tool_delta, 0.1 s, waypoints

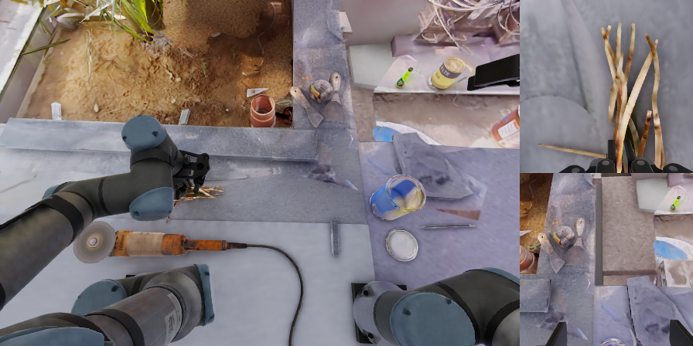R 376 335 285, 0 88 48, 100 2 -3, 88. L -228 731 254, 0 100 0, -14 0 -99, 10. Camera 767, -1 93 37, 100 1 0

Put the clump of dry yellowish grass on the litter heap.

R500500500500500500501 L500500499500500500515
